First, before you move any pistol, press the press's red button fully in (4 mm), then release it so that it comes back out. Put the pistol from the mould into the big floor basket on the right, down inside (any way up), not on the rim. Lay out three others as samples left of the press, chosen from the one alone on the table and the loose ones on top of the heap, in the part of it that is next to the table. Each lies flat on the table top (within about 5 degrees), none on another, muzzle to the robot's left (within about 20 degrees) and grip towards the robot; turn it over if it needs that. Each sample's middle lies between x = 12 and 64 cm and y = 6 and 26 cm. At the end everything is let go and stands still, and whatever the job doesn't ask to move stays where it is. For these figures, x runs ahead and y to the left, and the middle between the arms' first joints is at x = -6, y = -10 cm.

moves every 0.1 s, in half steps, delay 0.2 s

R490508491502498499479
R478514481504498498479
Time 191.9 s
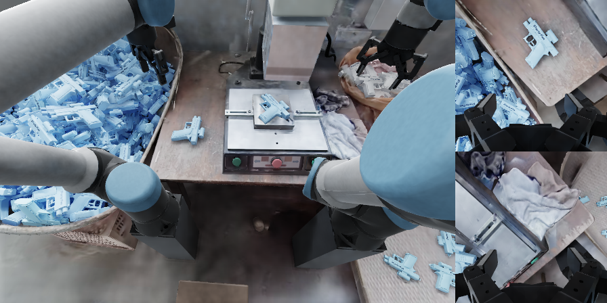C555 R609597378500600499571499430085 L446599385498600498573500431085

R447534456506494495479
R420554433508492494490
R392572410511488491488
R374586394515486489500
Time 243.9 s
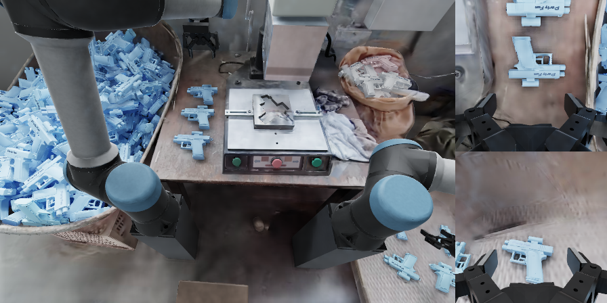C555 R732745312499563577600502500085 L473626459499600499400499505085

hold
hold
hold
hold
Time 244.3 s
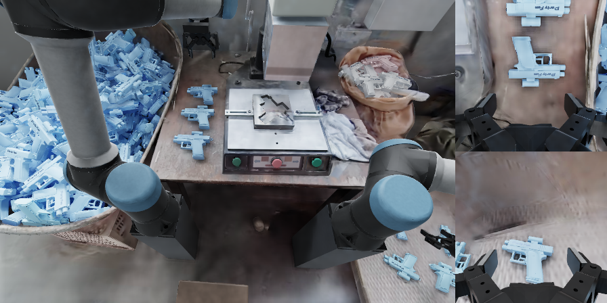C555 R732745312499563577600502500085 L473626459499600499400499505085

hold
hold
hold
hold
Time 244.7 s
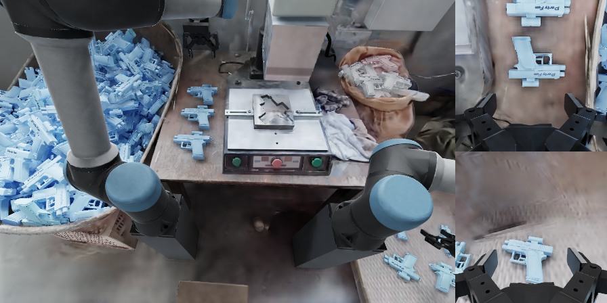C555 R732745312499563577600502500085 L473626459499600499400499505085

done
